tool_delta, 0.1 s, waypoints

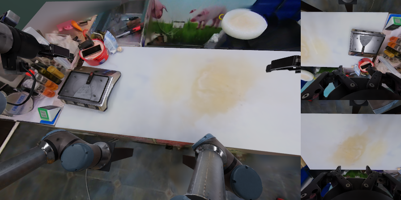R 430 338 252, 5 88 47, -99 -1 11, 88. L -380 321 345, 7 86 50, -99 2 11, 88. Camera 752, -6 91 40, 100 7 0

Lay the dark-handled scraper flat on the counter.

L501506511500500500463
